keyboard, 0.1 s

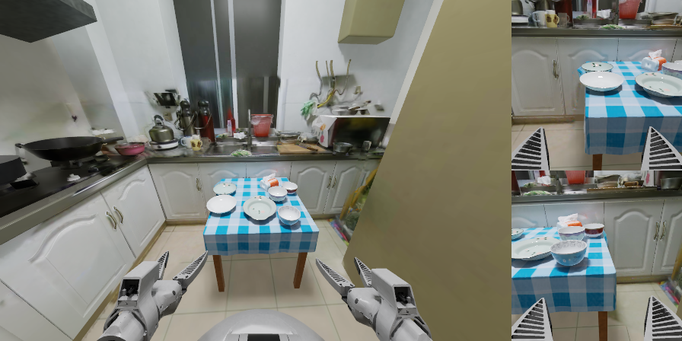R 271 465 305, -3 36 93, 100 2 3, 119. L -224 445 313, 2 33 94, 100 -2 -1, 119. Base. Head 0 24. Camera 557, 0 41 91, 100 -1 0

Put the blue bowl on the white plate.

B 5 0 0.0
